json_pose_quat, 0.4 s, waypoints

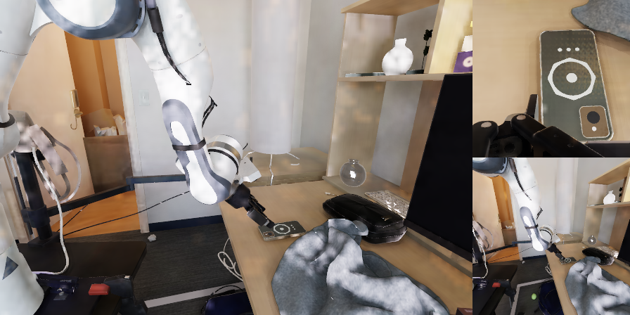R 576 287 62, 72 10 -68, 13 -99 0, 88. Camera 437 -367 471, 6 95 -30, 100 -6 0
{"arm": {"position": [0.576, 0.287, 0.062], "rotation": [0.028, -0.915, -0.059, -0.397], "gripper": 0.088}}

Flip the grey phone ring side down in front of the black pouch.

{"arm": {"position": [0.582, 0.293, 0.009], "rotation": [0.037, -0.903, -0.074, -0.422]}}
